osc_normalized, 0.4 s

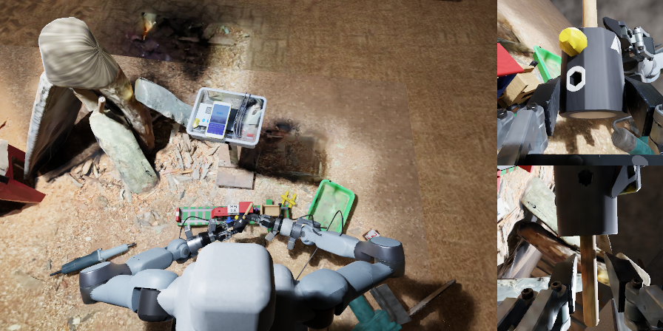R 331 -16 289, 27 96 -2, -48 15 87, 26. L 293 17 259, 40 -91 -2, -65 -30 70, 50. Camera 25 -30 1568, 40 1 -92, 3 -100 0

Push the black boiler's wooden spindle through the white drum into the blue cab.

[-0.020, -0.072, 0.002, 0.000, 0.000, 0.000, 0.47, 0.000, 0.000, 0.000, 0.000, 0.000, 0.000, 0.84]
